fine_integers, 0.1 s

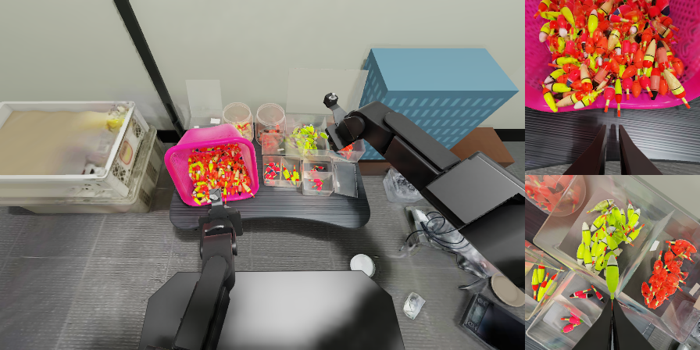R 642 -184 114, 36 19 -91, 51 -86 2, 0. L 461 130 39, 77 10 -63, 13 -99 0, 12. Base. Camera 216 23 656, 50 -1 -87, -1 -100 0
64213,-18431,11449,-28772,-8031,-6187,21,46061,13018,3864,-27744,-1774,-13282,1197,0,0,0

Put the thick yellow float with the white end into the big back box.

67119,-17763,11332,-28705,-8201,-5948,0,46083,12206,3996,-27847,-1901,-13348,1235,0,0,0
